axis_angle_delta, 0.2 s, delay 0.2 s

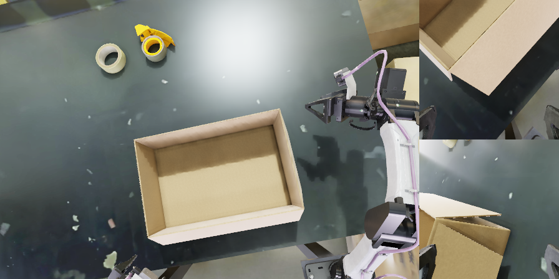R 500 -327 195, 44 71 -55, 30 -69 -66, 89. L 138 219 242, 50 -39 -77, -72 -68 -13, 89. Camera 295 -74 1042, 19 8 -98, -18 -98 -12

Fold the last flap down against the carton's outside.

right position: 0.0 -0.3 0.5; rotation: -0.52 -0.63 -0.58 1.4; gripper: 9.0
left rotation: -0.41 -0.91 -0.01 0.1; gripper: 8.9
